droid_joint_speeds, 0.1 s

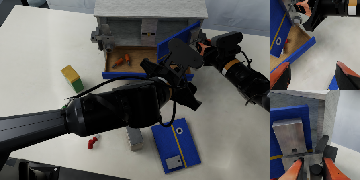R joints 0 103 -53 -45 -33 32, 478 -165 197, 83 46 -31, 48 -88 -2, 27. L joints -69 96 -86 36 51 -45, 289 -79 263, 63 -38 -67, -58 -81 -8, 57. Camera 6 -3 704, 47 6 -88, 14 -99 1

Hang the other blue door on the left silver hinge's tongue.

[0.09, -0.41, 0.37, 0.36, 0.13, -0.26, 0.68, -0.28, 0.15, 0.20, -0.22, -0.05, 0.26, 0.42]
